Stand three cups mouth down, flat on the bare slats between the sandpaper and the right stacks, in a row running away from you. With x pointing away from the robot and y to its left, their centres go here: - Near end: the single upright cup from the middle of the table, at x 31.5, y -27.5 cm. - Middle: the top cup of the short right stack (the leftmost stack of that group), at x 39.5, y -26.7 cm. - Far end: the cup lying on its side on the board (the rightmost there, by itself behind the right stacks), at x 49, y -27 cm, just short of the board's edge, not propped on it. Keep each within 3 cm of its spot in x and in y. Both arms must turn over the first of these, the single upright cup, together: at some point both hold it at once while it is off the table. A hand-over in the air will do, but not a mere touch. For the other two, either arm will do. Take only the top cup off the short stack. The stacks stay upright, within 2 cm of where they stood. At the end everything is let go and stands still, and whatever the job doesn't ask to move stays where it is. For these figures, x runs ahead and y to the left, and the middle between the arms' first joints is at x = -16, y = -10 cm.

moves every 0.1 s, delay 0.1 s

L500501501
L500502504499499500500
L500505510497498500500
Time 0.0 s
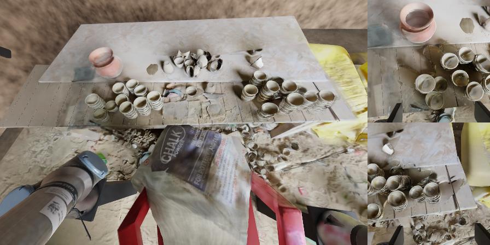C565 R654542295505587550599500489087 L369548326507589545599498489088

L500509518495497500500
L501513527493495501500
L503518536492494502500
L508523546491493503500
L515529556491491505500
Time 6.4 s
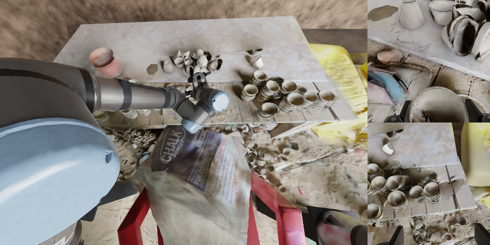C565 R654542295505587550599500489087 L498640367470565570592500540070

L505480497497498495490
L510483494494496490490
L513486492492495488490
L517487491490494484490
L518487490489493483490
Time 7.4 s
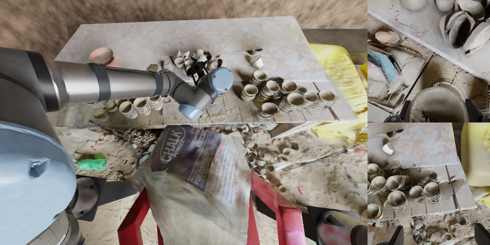C565 R654542295505587550599500489087 L506634362482582555585485550069

L520488489488492482490
L519488490489493483490
L519488490489493482490
L520487489489493481490
L518488490489493482490
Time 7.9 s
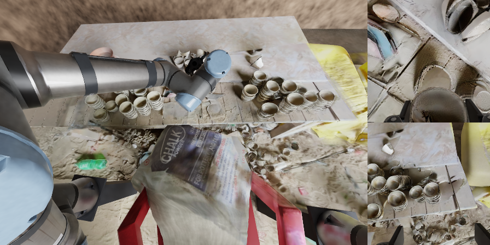C565 R654542295505587550599500489087 L511631359494590543577477559069

L519487490489493482490
L520487490488492481490
L519488490489493483490
L519487490489493482490
L520487490489493481490
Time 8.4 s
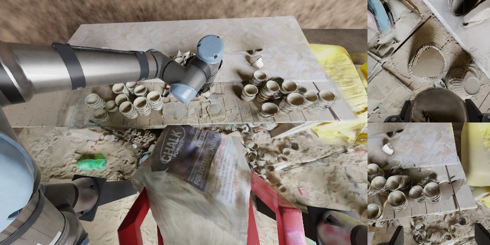C565 R654542295505587550599500489087 L517629356509594532568471568069

L518488490489493483490
L519488490489493482490
L519488489488492481490
L518488490489493483490
L519488490489493482490
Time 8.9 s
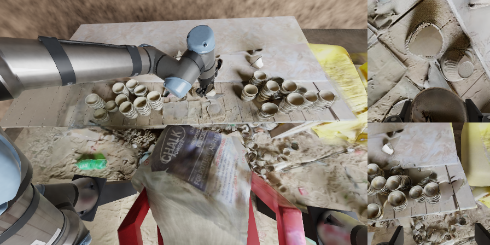C565 R654542295505587550599500489087 L522626353524594522556468576069

L520487489489492482490
L518488490489493483490
L519488490489493482490
L519487489488493481490
L518488490489493482490
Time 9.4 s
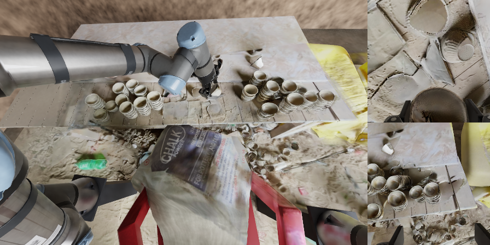C565 R654542295505587550599500489087 L528623350540591513545468584069

L519487490489493482490
L519487489488492481490
L518488490489493483490
L519488490489493482490
L519489489488493482490
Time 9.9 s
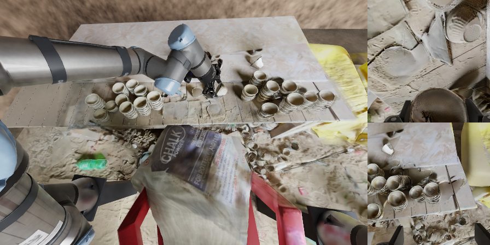C565 R654542295505587550599500489087 L534619347556583506532471590069

L518491490489493483490
L518490490488493482490
L517490490488493482490
L516490490489493483490
L516488491488493482490
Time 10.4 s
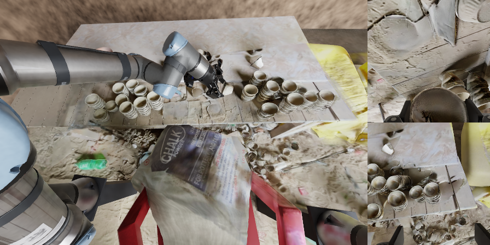C565 R654542295505587550599500489087 L539616344570571502520478595069

L516486491487492480490
L513487492489493483490
L511484493488493482490
L509482494487492481490
L507484495489494484490
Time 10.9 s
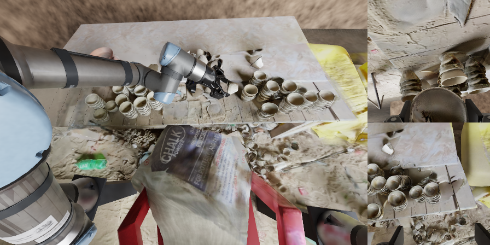C565 R654542295505587550599500489087 L543612342582557500509487599069

L505482496488493483490
L503480497488493482490
L502481498489494483490
L501485499492495487490
L501491499495497492490
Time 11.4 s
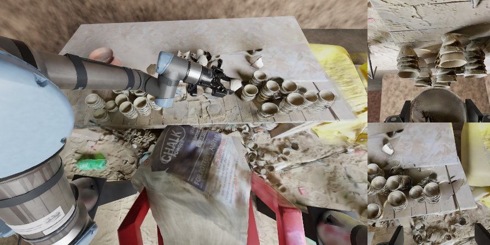C565 R654542295505587550599500489087 L545606341591541500501498600069

L500495499497498496490
L500498499
hold
hold
R496501504500500501500
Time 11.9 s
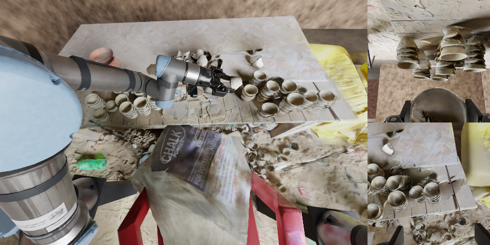C565 R654542295505587550599500489087 L545605341593538501499500600069

R484505515499498505500
R466512532499497510500
R442521552498495516500
R419529570496493523500
R397539583495490528500
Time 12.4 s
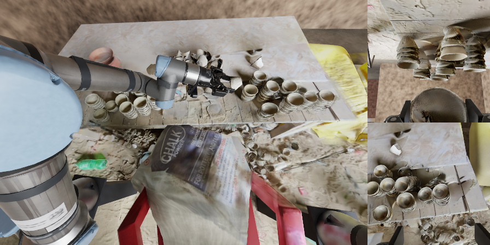C565 R645545304496587549599509491087 L545605341593538501499501600069

R415533567495492524500
R402540570494490527500
R390548571492489530500
R410539556493491525500
R397548557491490528500
